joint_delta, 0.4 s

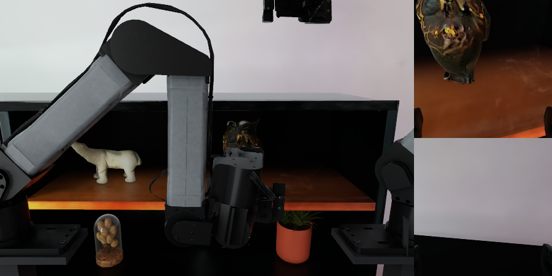R joints 38 58 66 -23 30 8, 310 -176 611, 97 12 -22, 12 -99 -1, 98. L joints -89 140 48 85 -74 -7, 163 -83 259, 96 -27 -3, -27 -96 0, 98. Camera -415 5 494, 98 0 -22, 0 -100 0

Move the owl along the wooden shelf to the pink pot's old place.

R500500500500500500501 L553432468490513512501
